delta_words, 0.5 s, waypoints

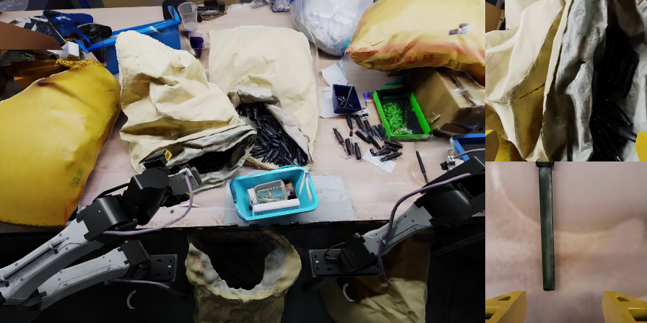R 641 887 389, 2 94 34, 100 -2 -1, 45. L -191 679 365, 24 50 83, 40 73 -55, 84. Camera 926, -2 87 50, 100 2 0

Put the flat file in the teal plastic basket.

R left 10 down 26 away 7 tipnear 1 tipleft 2 open 1 L right 0 tipaway 0 close 1
